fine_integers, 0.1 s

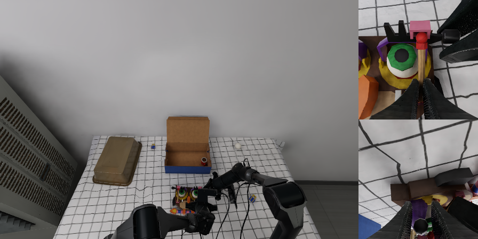R 263 -92 52, -10 62 -78, -98 6 17, 20. L 216 -55 45, 59 -4 -80, -6 -100 0, 5. Camera -67 48 936, 69 1 -73, 1 -100 0
26263,-9191,5209,-17710,19914,7925,1967,21568,-5469,4476,29624,-894,9792,536

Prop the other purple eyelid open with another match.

26314,-9187,5256,-17743,19849,7930,1960,21585,-5444,4495,29629,-884,9803,210
